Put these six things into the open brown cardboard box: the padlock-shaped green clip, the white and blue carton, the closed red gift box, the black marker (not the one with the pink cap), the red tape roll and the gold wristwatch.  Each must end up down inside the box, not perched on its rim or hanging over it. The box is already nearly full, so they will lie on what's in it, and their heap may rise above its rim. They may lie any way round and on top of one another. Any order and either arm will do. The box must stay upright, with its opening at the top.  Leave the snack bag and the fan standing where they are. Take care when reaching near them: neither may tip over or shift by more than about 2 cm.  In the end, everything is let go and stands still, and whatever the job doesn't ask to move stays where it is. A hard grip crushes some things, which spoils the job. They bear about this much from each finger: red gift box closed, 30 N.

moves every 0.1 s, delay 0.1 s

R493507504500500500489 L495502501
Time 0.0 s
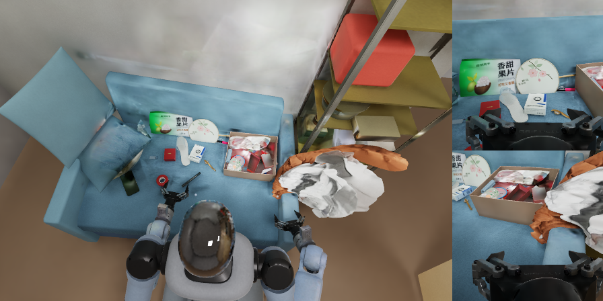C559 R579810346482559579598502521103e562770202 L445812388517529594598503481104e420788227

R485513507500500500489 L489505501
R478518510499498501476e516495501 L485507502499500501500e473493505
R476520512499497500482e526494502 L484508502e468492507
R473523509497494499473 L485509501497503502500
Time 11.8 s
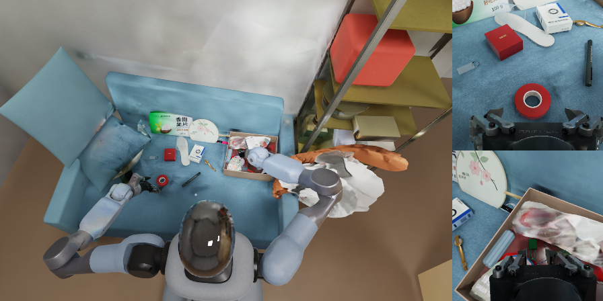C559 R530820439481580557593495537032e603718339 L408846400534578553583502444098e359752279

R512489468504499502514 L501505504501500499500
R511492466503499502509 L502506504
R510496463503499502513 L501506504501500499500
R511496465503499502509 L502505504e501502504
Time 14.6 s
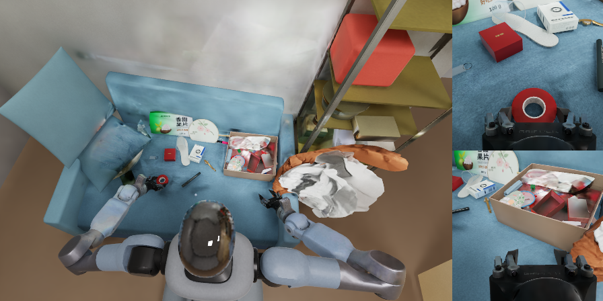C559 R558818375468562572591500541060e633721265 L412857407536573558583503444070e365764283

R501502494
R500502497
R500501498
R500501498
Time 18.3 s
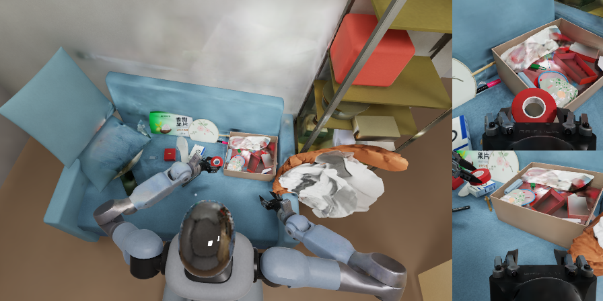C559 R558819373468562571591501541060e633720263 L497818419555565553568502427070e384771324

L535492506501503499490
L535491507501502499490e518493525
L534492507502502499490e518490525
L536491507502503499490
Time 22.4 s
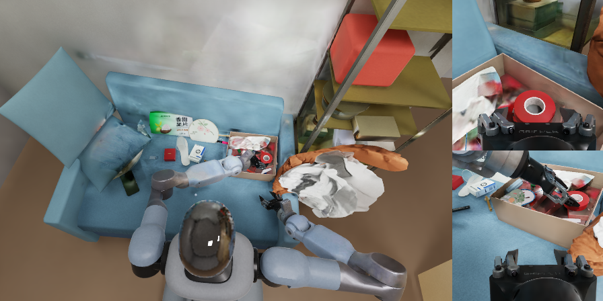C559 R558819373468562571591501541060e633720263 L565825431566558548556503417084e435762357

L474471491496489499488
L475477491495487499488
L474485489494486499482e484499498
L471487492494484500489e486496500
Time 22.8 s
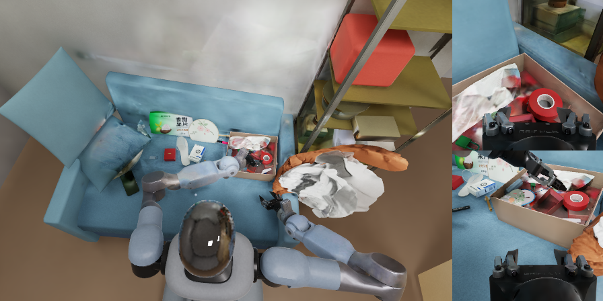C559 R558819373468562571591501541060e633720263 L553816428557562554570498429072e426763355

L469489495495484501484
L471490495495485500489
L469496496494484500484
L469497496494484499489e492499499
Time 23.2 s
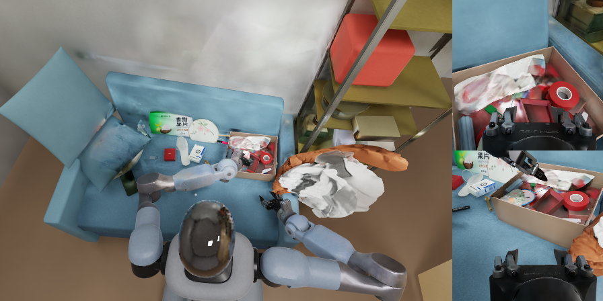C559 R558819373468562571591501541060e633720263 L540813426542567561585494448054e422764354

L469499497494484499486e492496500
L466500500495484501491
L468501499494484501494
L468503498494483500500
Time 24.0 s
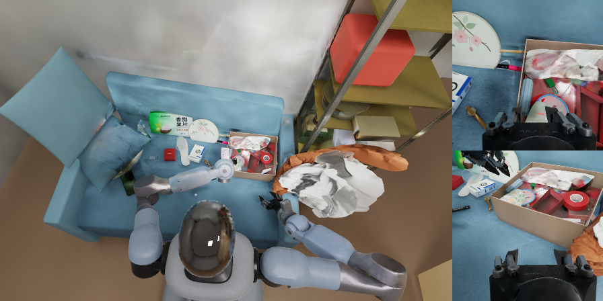C559 R558819373468562571591501541060e633720263 L512816424510578561599490496038e419767352

L469511501494483500500e497492504
L467511503495483502500
L469515503494483502500
L472519503494483501500e498479511
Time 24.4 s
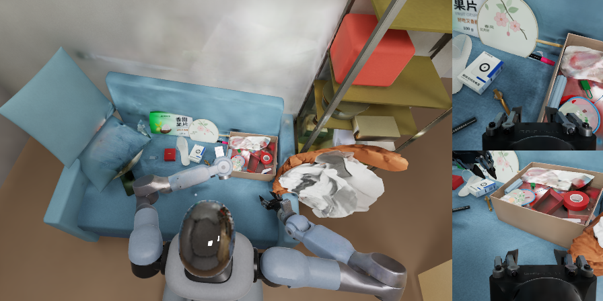C559 R558819373468562571591501541060e633720263 L499821423495584554597492521038e418765352

L475521506495484502500
L476522508496486502500
L487515504497492501500
L493516502498495501500e502488507
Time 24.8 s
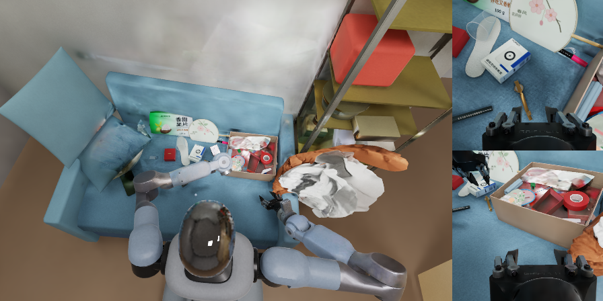C559 R558819373468562571591501541060e633720263 L490829425484587546591495541038e419761355

L496518502499496501500e503486508
L492516506500497502500
L494513505500497501500
L497511503
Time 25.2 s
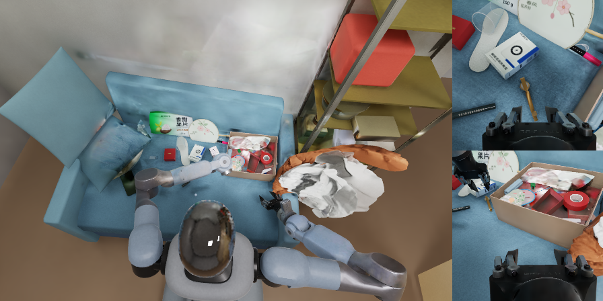C559 R558819373468562571591501541060e633720263 L488836425481588543589496546038e420758357

L499508501e502487506
L497506501e500482508
L494502506
L493504506
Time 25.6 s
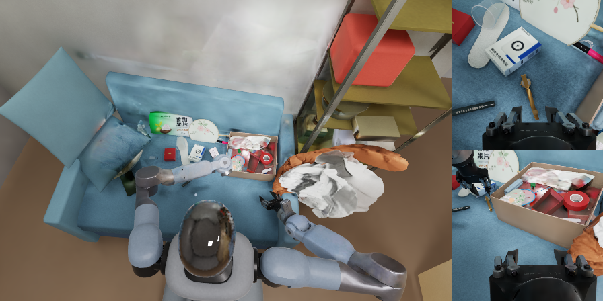C559 R558819373468562571591501541060e633720263 L488839425481588543588496547038e421755358

L494506504
L494506503e500489505
L496505502e501485506
L496499505
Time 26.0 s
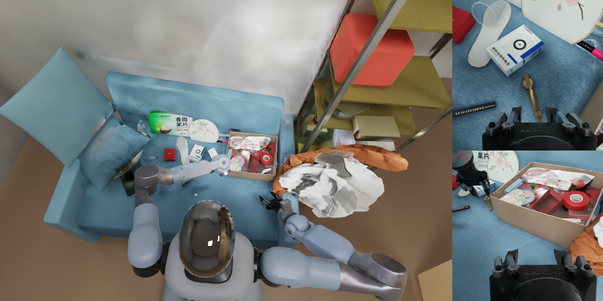C559 R558819373468562571591501541060e633720263 L486842426481589542588496547038e420754359

L498498504
hold
L500499502
hold
hold
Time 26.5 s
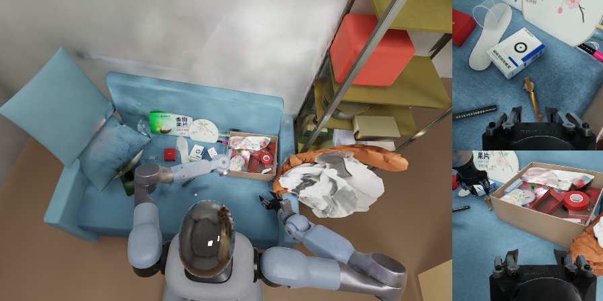C559 R558819373468562571591501541060e633720263 L485841427481588543588496547038e420752359

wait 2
L498511505
L496521509
L493525508
L494522505
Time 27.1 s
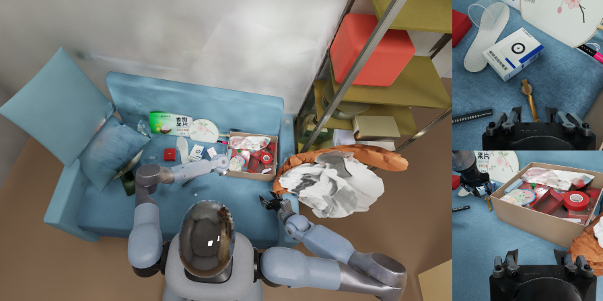C559 R558819373468562571591501541060e633720263 L485846430481588544588496547038e421753359

L496517504
L497514503e505500501
L498509501e504497502
L497505503
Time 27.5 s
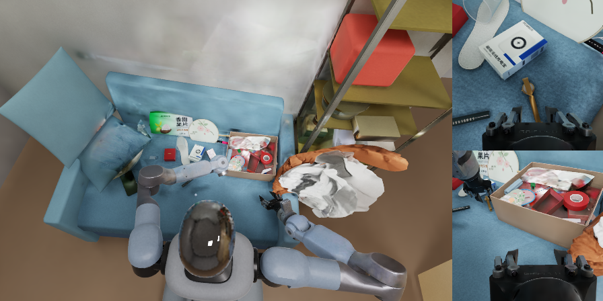C559 R558819373468562571591501541060e633720263 L484852431481588543588496547038e423755359

L498505504
L498507503
L498509501
L498510501
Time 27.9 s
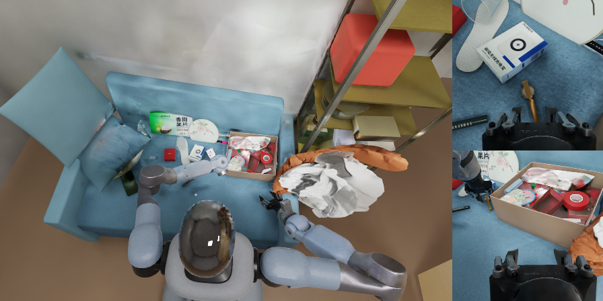C559 R558819373468562571591501541060e633720263 L483853433481588544588496547038e424754359

L498507500
L499504499499500500462
L500503499499500500462
L500503499499500500473
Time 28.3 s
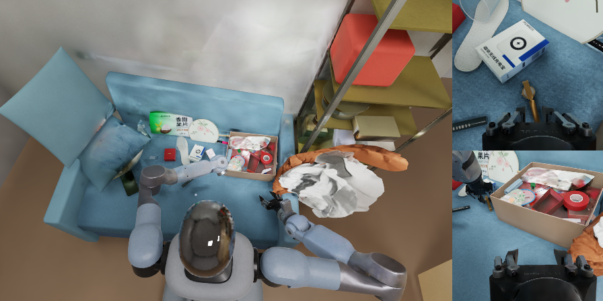C559 R558819373468562571591501541060e633720263 L482855434481588543588496547023e424755359

L500502498499500500483
L501502498500500500483
L501501498500500500483
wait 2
L501490499
L501478498
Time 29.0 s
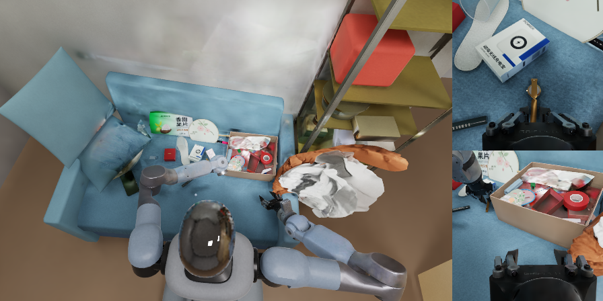C559 R558819373468562571591501541060e633720263 L482855433480588542588497547018e424755359

L505459501501505497490
L509447502502509494490
L515443501502513492490
L522443499503516490490
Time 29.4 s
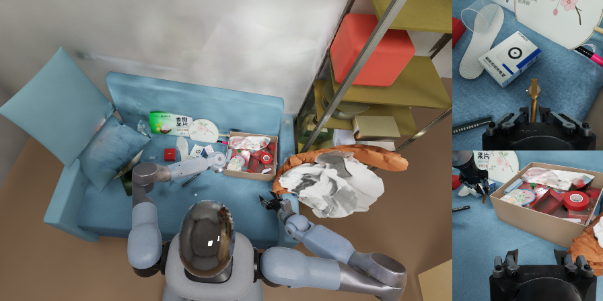C559 R558819373468562571591501541060e633720263 L485841432488589544591492540018e417749359

L527450499503515490490
L531457498503514492490
L533468498503512493490
L531475499503510494490e499502499
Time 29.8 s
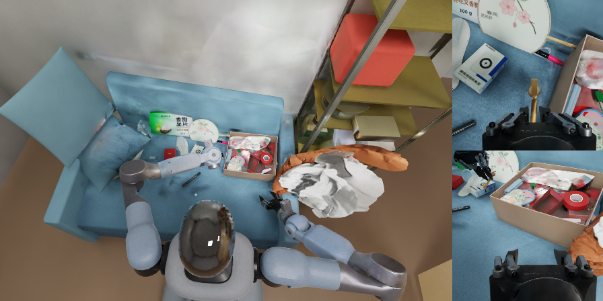C559 R558819373468562571591501541060e633720263 L496824430509588547596480520018e409742359

L531483498502510494490e502506499
L534487497502510494490
L534490497503509495490
L535491497503509495490
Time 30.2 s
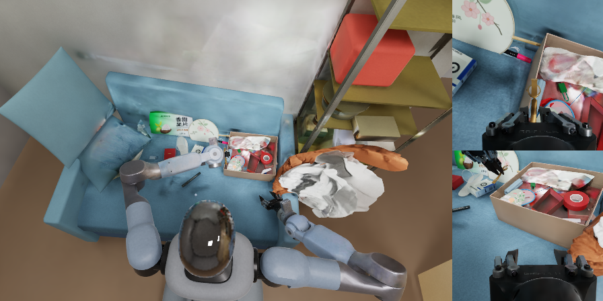C559 R558819373468562571591501541060e633720263 L509818430522585548596472505018e409743359

L535494497502509495490
L534497499503509495490e511512500
L533501499503508495490e512515499
L533506497502508495490
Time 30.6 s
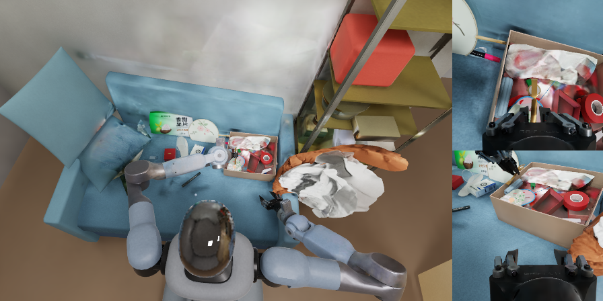C559 R558819373468562571591501541060e633720263 L524815429535581547593465491018e414745360

L530510498502507496490
L525514500502506497490
L514513499501503499490
L508514500
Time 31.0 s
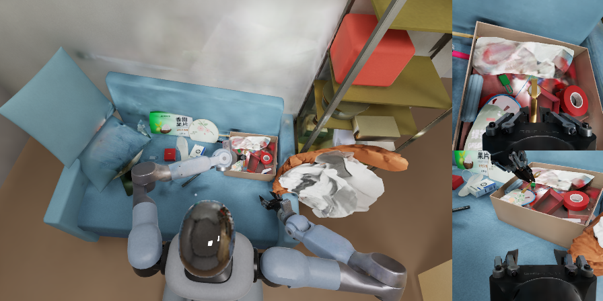C559 R558819373468562571591501541060e633720263 L536819428544577546590460481018e419749360

L508514501501501500490
L508516500
L505514501e507511497
L504508502e505509498
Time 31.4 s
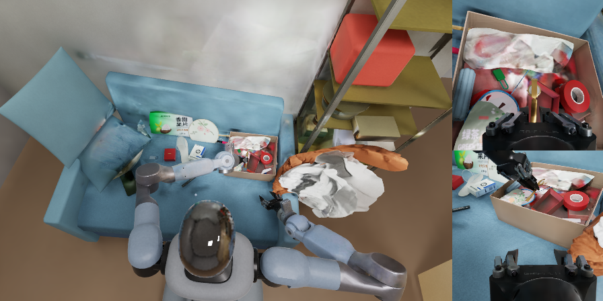C559 R558819373468562571591501541060e633720263 L539824427545577546589460480018e422752360

L502507501
L500505502
L500507502
L501507502
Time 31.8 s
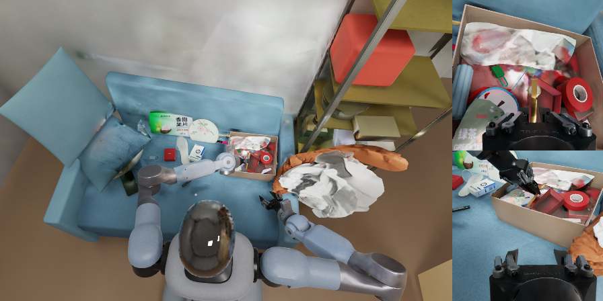C559 R558819373468562571591501541060e633720263 L540827427545577545589460480018e424755359

L500508501
L500506501
L499503502500500500517
L499501502500500500517
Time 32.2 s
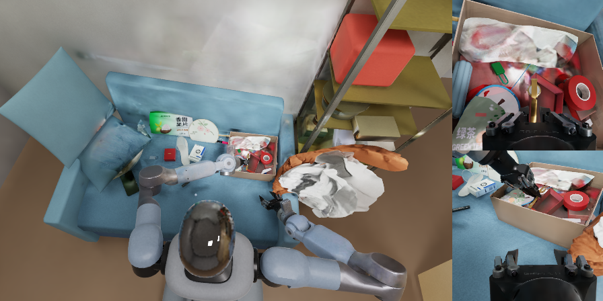C559 R558819373468562571591501541060e633720263 L541829427545577545589460480018e424756359

L499501502500500500515
L499500501500500500505
hold
hold
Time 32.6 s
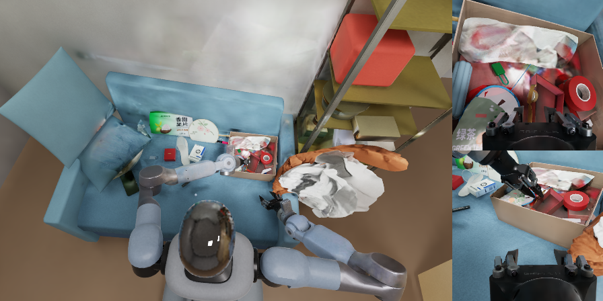C559 R558819373468562571591501541060e633720263 L541830427545577545589459480034e424756359

hold
L496490498
L492480495
L485471493502502501500
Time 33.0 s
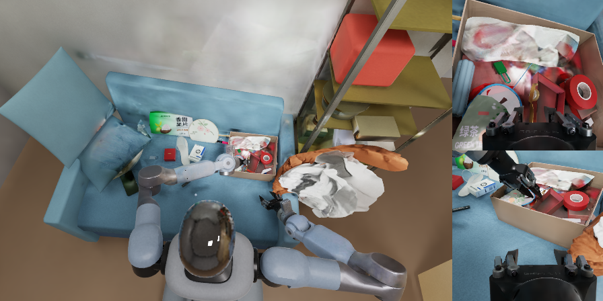C559 R558819373468562571591501541060e633720263 L539828426544578545590460480034e422755359

L480469490502503501500
L475475488502504502500
L474479488503506503500
L472485489503507503500e470495490
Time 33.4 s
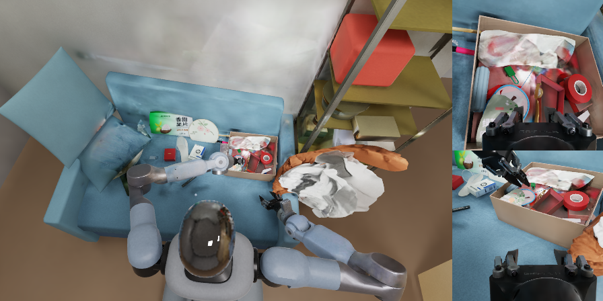C559 R558819373468562571591501541060e633720263 L530819422544578545590463476034e412750357

L470489489503507504500e470497488
L469493489503506504500
L470495489503507504500
L469497489503507504500
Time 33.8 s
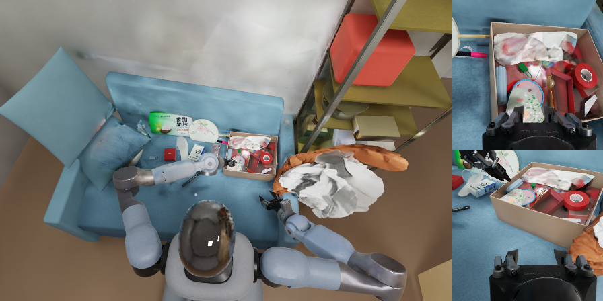C559 R558819373468562571591501541060e633720263 L517816418543579543589470466034e401747353

L468499490503507504500
L468501490503507504500
L468502491503507504500
L468503490503507504500
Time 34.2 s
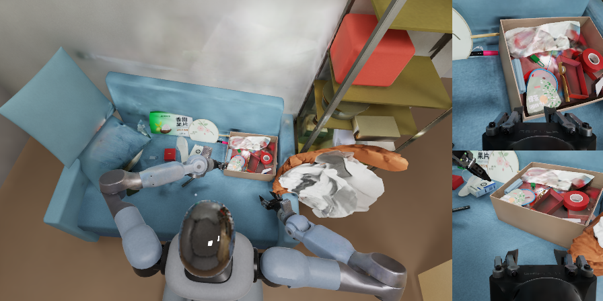C559 R558819373468562571591501541060e633720263 L504816414543580542587476456034e389743347

L468504490503507504500
L468505491502507504500e477481485
L468506491502506504500e479479486
L466506493503506505500
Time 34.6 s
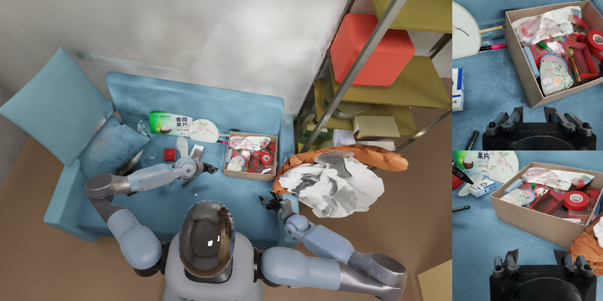C559 R558819373468562571591501541060e633720263 L491818410543581540583483447034e380739340

L467508491503507505500
L468508492503507504500
L468509492502506504500
L468510492502506504500e485483485
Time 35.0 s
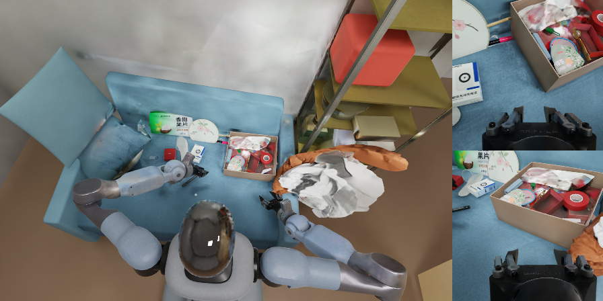C559 R558819373468562571591501541060e633720263 L478822406541582540578490439034e372734332

L469510492503507504500e487482485
L467512494503507505500
L468513495502506504500
L469517496502505504500
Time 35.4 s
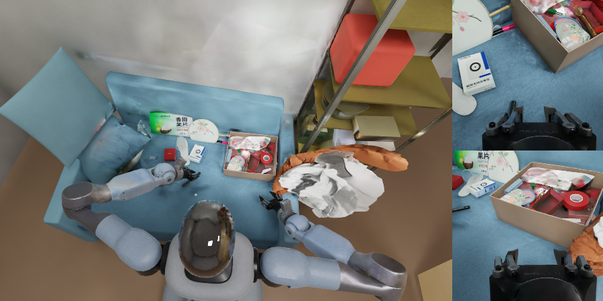C559 R558819373468562571591501541060e633720263 L466826403540583538572497431034e367729326

L469519499503505504500
L476517498502504503500
L481518499e499495499
L487517501500501501500e501496503
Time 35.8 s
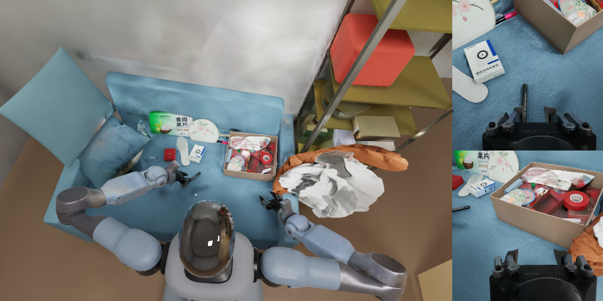C559 R558819373468562571591501541060e633720263 L455833401539584538567503426034e364728321

L488516502
L491511503501501501500
L493511501
L496509501
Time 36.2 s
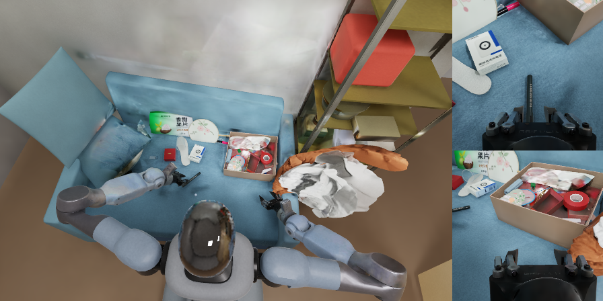C559 R558819373468562571591501541060e633720263 L451838402538584538566504425034e365727322

L498508501
L498508501
L498508501
L498508501
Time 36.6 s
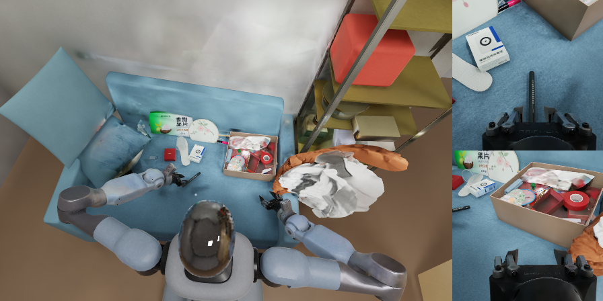C559 R558819373468562571591501541060e633720263 L450841402538584538566504425034e365728322

L499506501
L500504500e503497505
Le502496504
hold
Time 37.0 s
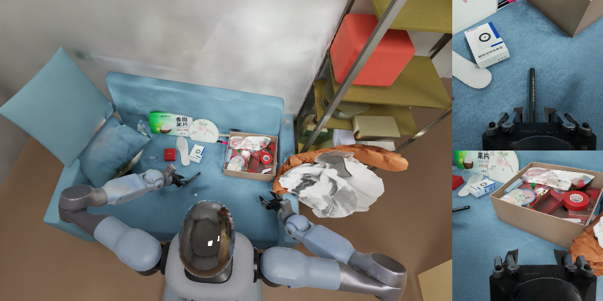C559 R558819373468562571591501541060e633720263 L449844402538584538566504425034e366728323

L501498503
L501498502
L501499502
L501499502
hold
